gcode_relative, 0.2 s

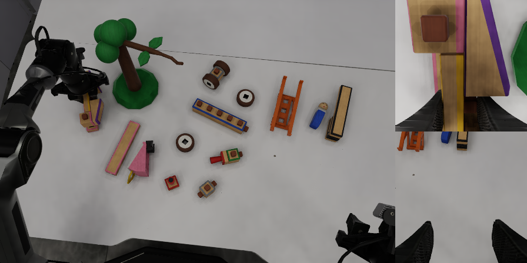R 198 -323 261, 60 -4 -80, -9 -100 -1, 49. L 462 340 57, 0 0 -100, 37 -93 0, 26. Camera 108 -23 870, 34 5 -94, 15 -99 0

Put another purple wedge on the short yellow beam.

T1 G91 G1 X0.0 Y0.0 Z0.0 A0.0 B0.0 C0.0 S49.4
T2 G91 G1 X0.6 Y-0.1 Z-1.7 A0.0 B0.0 C0.0 S15.5
